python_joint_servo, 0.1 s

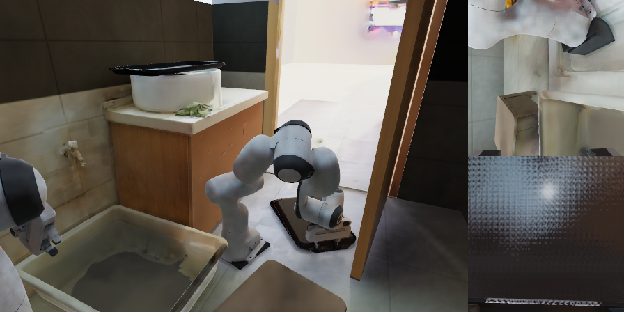R joints 76 38 49 -143 -74 152 0, -360 -608 24, -1 -1 -100, -80 -60 1, 78. L joints 29 2 19 -117 -23 67 -69, 286 149 353, -83 3 -55, 55 -2 -83, 54. Camera -418 477 864, 40 -83 -38, -90 -44 0
right.servo_j([1.327, 0.668, 0.850, -2.501, -1.289, 2.645, -0.008])
right.gripper.move(0.078)
left.servo_j([0.514, 0.039, 0.327, -2.043, -0.408, 1.176, -1.200])
left.gripper.move(0.054)

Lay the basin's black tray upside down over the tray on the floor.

right.servo_j([1.324, 0.667, 0.849, -2.502, -1.283, 2.645, -0.015])
